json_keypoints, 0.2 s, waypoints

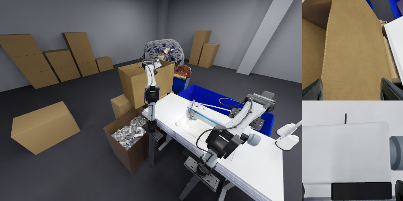R 277 -271 313, 49 0 -87, 1 -100 0, 98. L 285 489 429, 79 32 -52, -6 -80 -59, 64. Camera -417 -184 792, 56 57 -60, 71 -70 0
{"right": {"points": [218.3, -271.5, 417.5, 277.1, -212.3, 313.0, 277.9, -330.5, 313.3]}, "left": {"points": [190.7, 449.8, 491.6, 282.6, 454.9, 403.9, 288.1, 522.2, 453.8]}}

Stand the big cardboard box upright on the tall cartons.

{"done": true}
